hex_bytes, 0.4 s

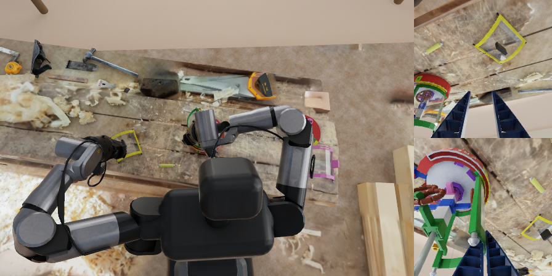R -58 1090 366, -22 94 26, -76 0 -65, 3. L -339 1051 306, 14 94 32, -89 -3 46, 32. Camera 1271, 1 95 30, 100 -1 0

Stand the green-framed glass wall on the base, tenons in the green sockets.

8097F98057EA7E7801CF9806800801800800800AF2
